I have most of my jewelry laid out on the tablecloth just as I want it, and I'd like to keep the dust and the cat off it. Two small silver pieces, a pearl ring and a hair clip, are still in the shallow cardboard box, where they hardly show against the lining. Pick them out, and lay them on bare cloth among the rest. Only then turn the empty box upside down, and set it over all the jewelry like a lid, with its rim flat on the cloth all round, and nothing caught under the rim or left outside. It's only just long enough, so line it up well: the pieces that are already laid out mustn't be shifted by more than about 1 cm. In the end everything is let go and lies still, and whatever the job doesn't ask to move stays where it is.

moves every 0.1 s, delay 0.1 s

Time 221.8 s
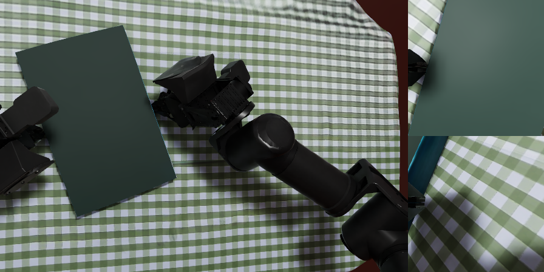C572 R541712274461592505554527421000e627646216 L482712258539591514557488419000e425608196

R500500500 L500500500
hold
hold
R503500501 L496500499
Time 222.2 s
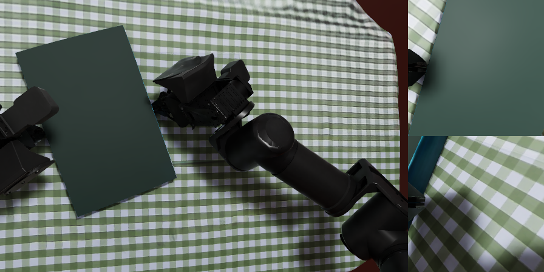C572 R541713274461592505554527420000e627646216 L482713258539591514557488419000e425607196

R508499502 L492499497
R516493506 L484493494
R521486509 L479488492
R523472506501500500531 L480474491500500500531
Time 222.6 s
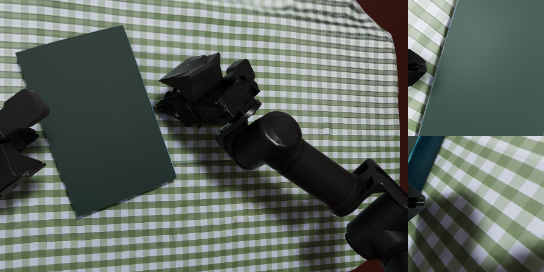C572 R545711275460592504555527421000e630645216 L478711257539591514557488419000e423604193

R523461500501500500531 L483463490500500500531
R521457496501500501540 L487457491501500500540
R520457492501500501540 L490457490501500500540
R516465491501500500540 L494464491500500500540
